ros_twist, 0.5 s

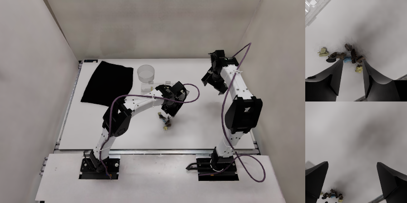R 388 -316 166, 29 -29 -91, -70 -71 1, 86. L 280 -72 75, 26 -26 -93, -65 -76 3, 36. Camera -183 23 954, 52 1 -85, 0 -100 -1

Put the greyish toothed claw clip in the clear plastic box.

right_twist: {linear: {x: 0.000, y: 0.000, z: 0.000}, angular: {x: 0.00, y: 0.00, z: 0.00}}
right_gripper: {position: 0.086}
left_twist: {linear: {x: 0.000, y: 0.001, z: -0.001}, angular: {x: -0.01, y: 0.00, z: -0.01}}
left_gripper: {position: 0.037}
